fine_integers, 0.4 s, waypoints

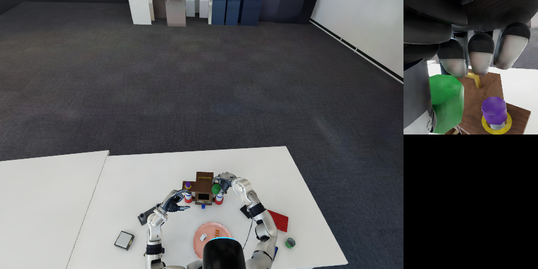R 384 -40 207, -19 32 -93, -87 -50 0, 39, tips -14 -72 126, -15 -124 125, -1 -82 78, 13 -84 73, 29 -89 66. L 298 95 259, -9 -99 6, 89 -5 46, 46, tips 18 60 136, 17 120 134, 20 80 82, 32 83 74, 44 86 63. Camera -127 66 1125, 68 -3 -73, -1 -100 3
38364,-4003,20737,-25183,14591,4896,3903,-1442,-7189,12606,-1455,-12375,12489,-126,-8219,7773,1312,-8435,7330,2852,-8853,6637,29805,9500,25866,13910,7673,-9393,4644,1757,5957,13564,1667,11982,13426,1951,8006,8244,3217,8262,7449,4427,8555,6307

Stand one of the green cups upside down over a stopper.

41787,-6781,21004,-26223,16228,1354,0,-1453,-7157,12612,-1456,-12377,12489,-125,-8217,7779,1312,-8435,7330,2852,-8852,6636,29785,9496,25874,13966,7643,-9363,5133,1787,6061,13550,1684,11914,13416,1953,8005,8247,3215,8264,7445,4428,8554,6308
